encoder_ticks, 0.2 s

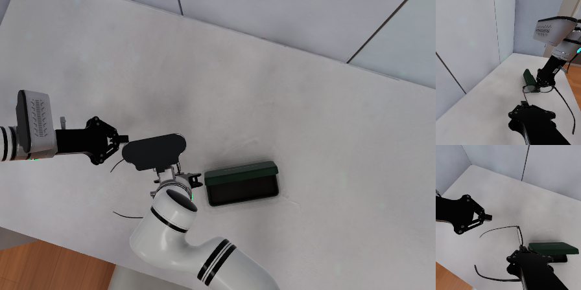R joints 89 111 -138 -55 -111 -71 225, 367 64 124, 19 11 -98, 44 -90 -2, 3. L joints -26 -106 57 63 114 92 -101, 405 190 157, 33 -69 -64, -90 -43 0, 0. Camera 364 -33 1004, 10 5 -99, 29 -96 -2
3056,3306,475,1417,785,1245,4610,3,1757,846,2693,2762,3345,3092,900,0

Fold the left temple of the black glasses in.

3056,3299,484,1419,795,1238,4604,0,1746,843,2697,2749,3349,3084,902,0
